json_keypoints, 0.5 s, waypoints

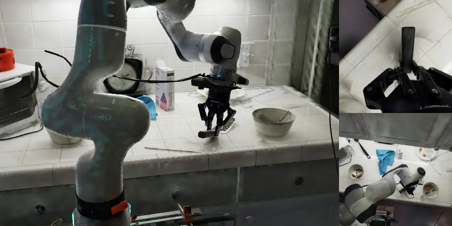R 310 -405 20, -20 21 -96, 73 68 -1, 27. Camera -853 45 572, 90 -23 -36, -25 -97 -1
{"arm": {"points": [334.6, -430.0, 135.0, 293.0, -420.7, 20.4, 327.5, -388.6, 20.1]}}

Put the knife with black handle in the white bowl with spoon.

{"arm": {"points": [335.1, -421.6, 161.9, 303.7, -403.0, 47.2, 318.4, -389.4, 47.1]}}
